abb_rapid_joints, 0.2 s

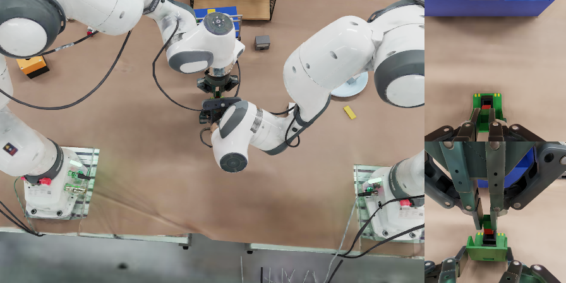R joints 55 36 25 -121 -97 122 147, 246 28 21, 76 12 -64, 16 -99 0, 50. L joints -34 24 -26 -124 17 146 -81, 277 33 61, 0 0 -100, 16 -99 0, 11. Camera -250 19 1061, 34 2 -94, 6 -100 0
T_ROB_R: MoveAbsJ [55.2,36.1,24.8,-120.5,-97.2,122.3,146.6], vmax, fine, tool0;
T_ROB_R: g_MoveTo 50.3;
T_ROB_L: MoveAbsJ [-33.8,24.3,-26.0,-124.0,17.0,146.0,-80.7], vmax, fine, tool0;
T_ROB_L: g_MoveTo 10.9;

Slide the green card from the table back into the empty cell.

T_ROB_R: MoveAbsJ [55.2,35.8,24.9,-120.9,-96.7,122.2,146.1], vmax, fine, tool0;
T_ROB_R: g_MoveTo 10.8;
T_ROB_L: g_MoveTo 0.0;
